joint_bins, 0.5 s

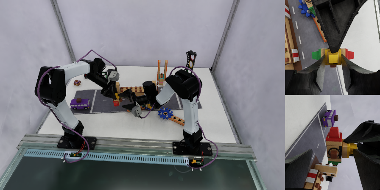R joints 44 107 40 49 -57 -99, 226 87 108, -22 96 -17, 8 19 98, 86. L joints -16 85 64 -57 53 74, 240 120 143, -10 -80 -59, -99 11 2, 31. Camera -459 -83 819, 72 5 -69, 6 -100 -1

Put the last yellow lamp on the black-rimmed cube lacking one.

128 135 130 135 126 130 251 128 128 127 129 128 127 0
